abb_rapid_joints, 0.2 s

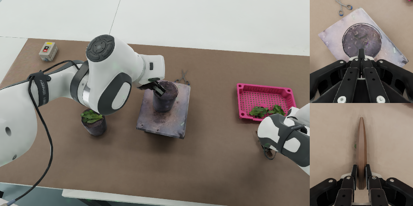R joints -32 -26 36 -164 31 144 -43, 360 -404 28, 7 5 -100, 35 -94 -2, 17. L joints -19 -15 -23 -133 -16 149 16, 463 42 237, 36 -34 -87, -69 -73 0, 0. Camera -10 5 864, 54 6 -84, 9 -100 -1
T_ROB_R: MoveAbsJ [-32.0,-25.8,35.7,-164.1,30.6,143.8,-42.8], vmax, fine, tool0;
T_ROB_R: g_MoveTo 17.1;
T_ROB_L: MoveAbsJ [-18.6,-15.3,-23.4,-133.3,-16.1,149.4,15.8], vmax, fine, tool0;
T_ROB_L: g_MoveTo 0.0;

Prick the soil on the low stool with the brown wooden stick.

T_ROB_R: MoveAbsJ [-32.4,-33.3,35.8,-158.6,25.5,130.1,-33.9], vmax, fine, tool0;
T_ROB_R: g_MoveTo 0.0;
T_ROB_L: g_MoveTo 0.4;
